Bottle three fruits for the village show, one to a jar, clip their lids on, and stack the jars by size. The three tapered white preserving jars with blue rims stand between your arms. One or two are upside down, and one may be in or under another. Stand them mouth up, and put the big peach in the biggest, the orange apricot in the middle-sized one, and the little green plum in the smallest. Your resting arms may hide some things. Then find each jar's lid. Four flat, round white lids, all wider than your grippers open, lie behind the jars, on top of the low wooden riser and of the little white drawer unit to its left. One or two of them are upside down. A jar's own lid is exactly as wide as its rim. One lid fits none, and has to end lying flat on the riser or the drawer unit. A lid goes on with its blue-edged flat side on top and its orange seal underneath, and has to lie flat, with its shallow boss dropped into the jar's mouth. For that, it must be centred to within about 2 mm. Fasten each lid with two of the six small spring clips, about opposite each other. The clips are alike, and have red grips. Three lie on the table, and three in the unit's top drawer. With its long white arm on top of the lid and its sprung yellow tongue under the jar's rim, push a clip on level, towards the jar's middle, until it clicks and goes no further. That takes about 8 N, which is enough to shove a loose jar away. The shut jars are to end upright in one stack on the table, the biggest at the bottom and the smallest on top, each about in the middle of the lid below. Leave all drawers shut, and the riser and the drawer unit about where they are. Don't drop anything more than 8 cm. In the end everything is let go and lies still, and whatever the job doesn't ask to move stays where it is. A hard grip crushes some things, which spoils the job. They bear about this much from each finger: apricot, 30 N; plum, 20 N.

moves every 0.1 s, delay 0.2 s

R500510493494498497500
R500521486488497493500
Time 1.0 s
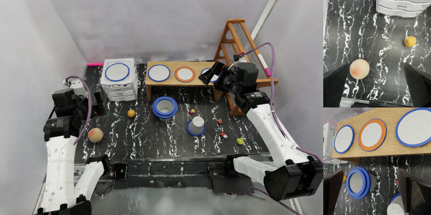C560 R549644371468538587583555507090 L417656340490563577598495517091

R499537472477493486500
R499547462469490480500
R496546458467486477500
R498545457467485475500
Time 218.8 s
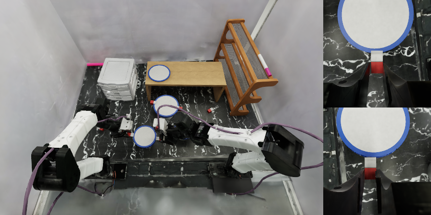C560 R491691314420559509511500599018 L455690320573568491487502401018

R497500504 L501504502
R497500504 L501504502
R497500504 L502504502
R497500504 L502504502
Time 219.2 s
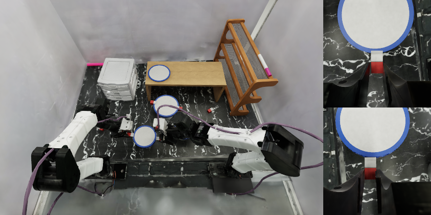C560 R491692314420559509511500599018 L455690320573568492487502401018

R497500504 L502504502
R497500504 L501505502
R497500504 L501505502
R500500501500501500490 L499502500499500500490
R504499499500500499490 L496500498500501500490
R508496498499500498490 L493496496499502501490
R513493496498500497490 L490492494498502501490
R516486495498500497490 L488484494497501501490
R516478496498500498490 L488477497
R512471498499500500490 L488474502
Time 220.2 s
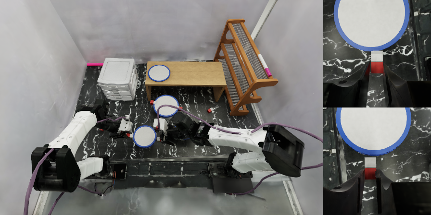C560 R492692314421560509511500599018 L454690318573568490486501401018

R508467502500501501490 L488474503500501501490
R505468505501501502490 L489479503
R504472505501501503490 L491484503500500502490
R504481504 L493491501
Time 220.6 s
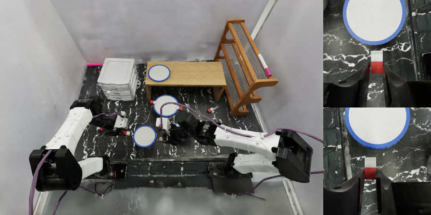C560 R495686312421561508511501599018 L451682319574567492487502401018

R503486503 L495495500
R502488503 L495497501
R501488503 L495497502
R501488503 L495497502
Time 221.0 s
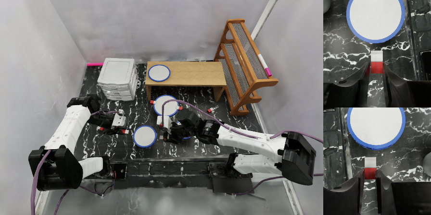C560 R496683313421560508511500599018 L450680320574567491487502401018

R500487504 L495497502
R500488504 L495497502
R500491503 L497499501
R500497501
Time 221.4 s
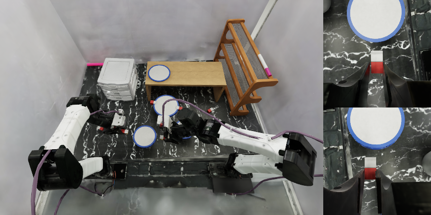C560 R496681313420560509511501599018 L449679320573568492486502401018

hold
R500502499
hold
hold
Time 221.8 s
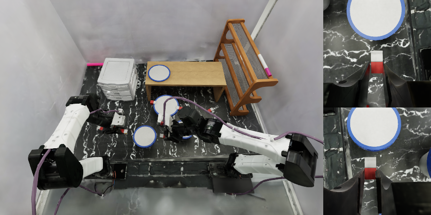C560 R496679313419559509511500599018 L449679320572568491486502401018

R499502501 L501501501
R499502502501501501490 L501503502
R499504504 L501505503500499499490
R498505505 L502507504
R498508506501502502490 L502509505
R497512506 L503512505501499498490
R497518505 L504516503
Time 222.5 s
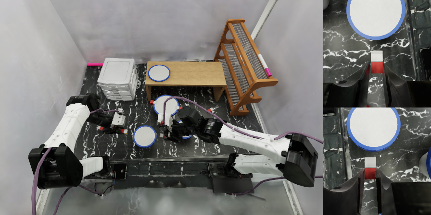C560 R496679314419558509512500599018 L449680320572568491486501401018

R498524503 L506519501
R500525501499501498490 L506518499
R501523500 L507515499499499498490
R501517500 L506510499
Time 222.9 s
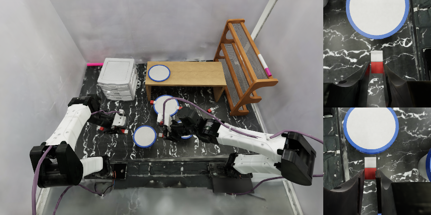C560 R495682315419557510512499599018 L449683321572568491486502401018

R501514500 L506506500
R501511500 L505505499
R502511499 L505505499498498498490
R502512499 L504505498498499498490
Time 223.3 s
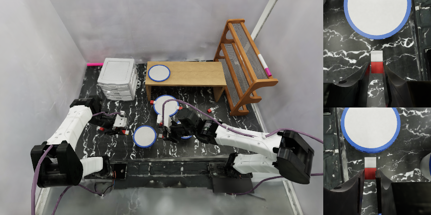C560 R495684315419557510512500599018 L449685321572569491486502401018

R502512499 L504505498498499498490
R502510499 L504504498
R502506500 L504501499
R501501501 L503499501
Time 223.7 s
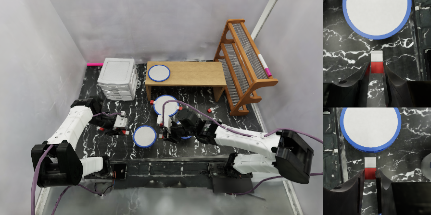C560 R495686315419558510512500599018 L449686321572569491487501401018

L503498501
L502498501
L501499500
hold
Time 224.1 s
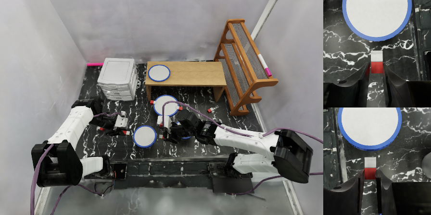C560 R495687315419558511513499599018 L450686321573568491487501401018

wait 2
R498500500 L501501500
R496501501 L503502501500499500490
R492502501 L507504501
R489504500 L509505501
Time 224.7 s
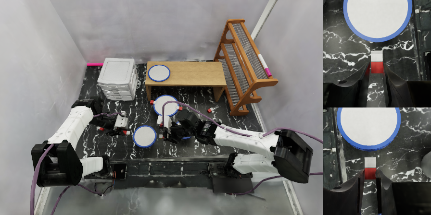C560 R495687315419558511513499599018 L450686321574567491487501401018

R488504500 L509504500
R487501499 L508502501
R487498501 L507501502503499500490
R487496501 L506501502503499500490
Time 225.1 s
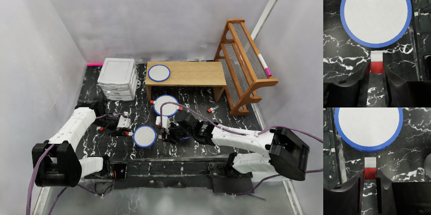C560 R494689315420559511513500599018 L453688320573567490487499401018

R488497502 L504503503
R489497502501500503490 L503504503
R490497502501500503490 L501505503
R491499501 L501506502
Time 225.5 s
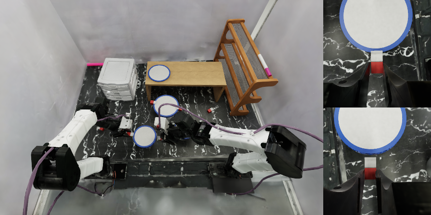C560 R493691315420560510513501599018 L455689320573567491487500401018

R494502500 L500505502
R496505499500499500490 L500505501501500500490
R497505498 L499504501
R498505498 L499504501
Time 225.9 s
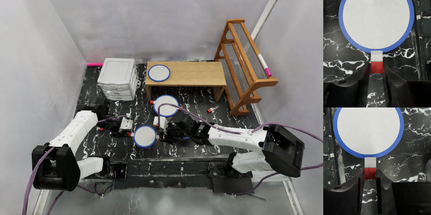C560 R491690316419558512514500599018 L455690320574566491488500401018

R499505497 L499504501
R499505497 L499504501
R499505497 L498504501
R499505497 L498504501
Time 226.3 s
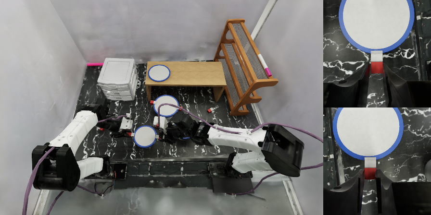C560 R491690316419557512514500599018 L455690320574566491488500401018

R499505497 L498504501
R499505497 L498504501
R499503499 L500502501501500501490
R498500501500500500490 L502500501500499500490
R496500500 L504500501
R493500501 L506500501
R491500500 L508501501
R490500500500500499490 L507501501
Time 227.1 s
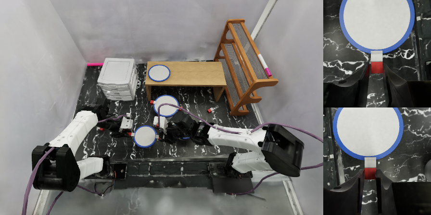C560 R490690316419557512514500599018 L456690320574566491489500401018

R490500500 L507501500
R489500500 L508501500501500501490
R489500500499499498490 L508500499
R490501500 L509501498
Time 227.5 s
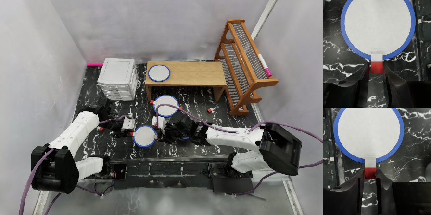C560 R488690316418556512514500599018 L458690320574566492489500401018

R489500500 L509501496
R487500500 L510501496500503498490
R488500499 L510501496500503497490
R488500499 L510501496499504497490
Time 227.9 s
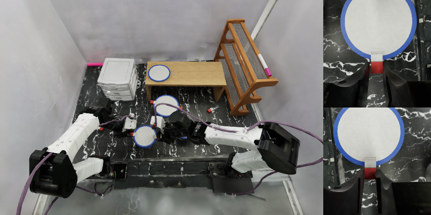C560 R488690316419558512515500599018 L458690320572569494490501400018

R488500499 L510500496499504496490
R488500499 L510501496499504496490
R488500499 L510499497500504496490
R488500500 L510499497500504496490
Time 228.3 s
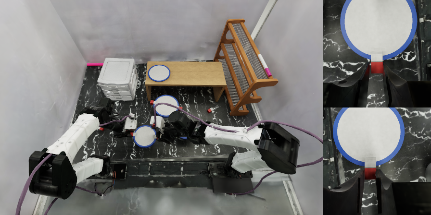C560 R488690316420559512515500599018 L458690320571570494491501400018

R488500499 L510499497500504496490
R488500499 L510499497500504496490
R490498499 L508496495499504496490
R493495498500498500490 L506493494499503496490
R496490497499498498490 L506485493497503496490
R499484496498498496490 L506476492496503496490
R503473499498497496490 L509466497496503496490
R506463504499497497490 L511455505499502496490
R509453510500497500490 L514449513500501496490
R511445514501496502490 L516448516499500497490
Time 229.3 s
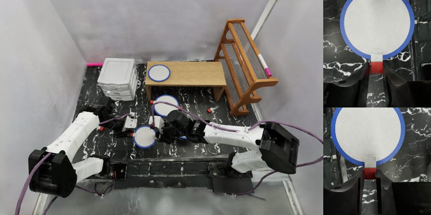C560 R489689315423563510514502599018 L458686319571570491489497401018

R513443517501495503490 L518448518499500497490
R513444517500495503490 L518449517499500497490
R512443517501495504490 L518449518500500497490
R510442518502495505490 L519449520500500496490
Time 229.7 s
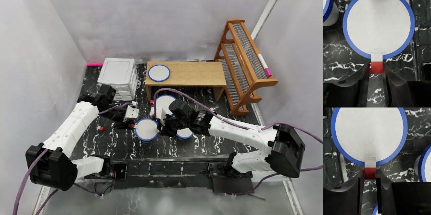C560 R492677320424564510515503599018 L462674325571569491488498401018

R511445520503494506490 L521453523501500496490
R511449522504493507490 L523458525501500496490
R513460526504492507490 L526470530501500496490
R513470528503491507490 L528478535502500496490
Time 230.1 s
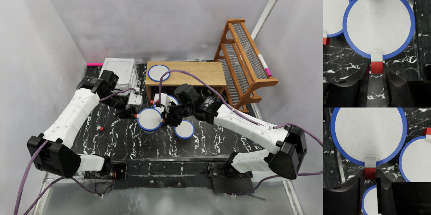C560 R497665328424564511516502599018 L467662333572569491489499401018

R515479531503491506490 L529486537501500496490
R516482533504491506490 L530488539502500496490
R517482535504492506490 L531487542504500496490
R517483536504493506490 L532486543505500496490
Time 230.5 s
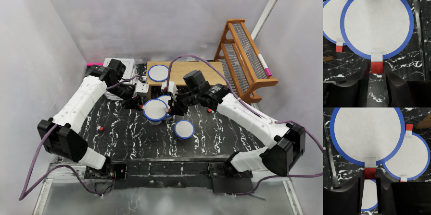C560 R504661339424564511516503599018 L473659342571569489488496401018

R516482535504494506490 L530486541505501496490
R514482533504495506490 L529487538505501496490
R508482524504495506490 L523486529506501496490
R503481517504495507490 L519485521506501496490
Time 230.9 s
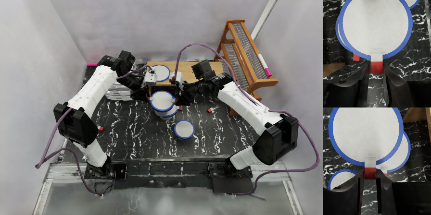C560 R511662352424564512517502598018 L481659354572569488488495401018

R498481507504494507490 L513484512506501496490
R495480502503494507490 L510483507506501497490
R493480499503494507490 L508485505505501497490
R493480499502495507490 L508485504505501497490
